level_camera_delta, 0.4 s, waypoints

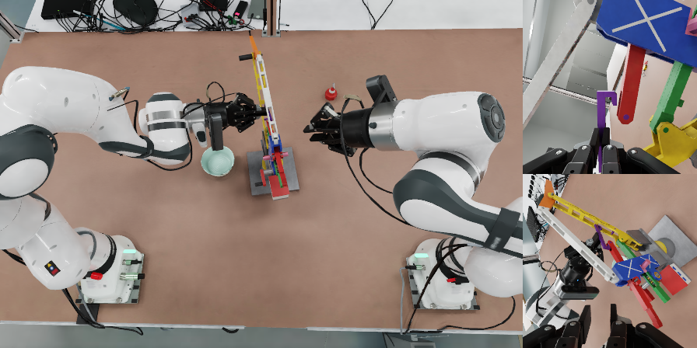R 101 631 357, -60 72 34, 56 69 -45, 26. L -12 799 531, 98 12 16, -6 94 -35, 8. Camera 1060, -2 93 38, 100 3 0

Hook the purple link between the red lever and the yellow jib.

R500500500500500500501 L497505500503498490492
